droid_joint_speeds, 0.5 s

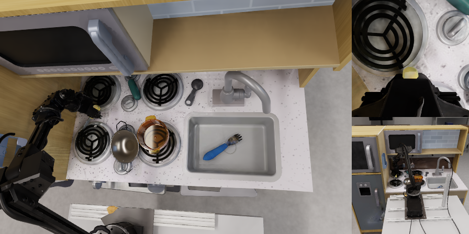R joints 25 29 10 -7 48 56, 341 140 102, 10 -7 -99, -45 -90 2, 20. Camera 153 -249 767, 25 19 -95, 6 -98 -18

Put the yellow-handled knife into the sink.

[-0.56, -0.73, 0.46, 0.09, 0.18, -0.59, 1.00]
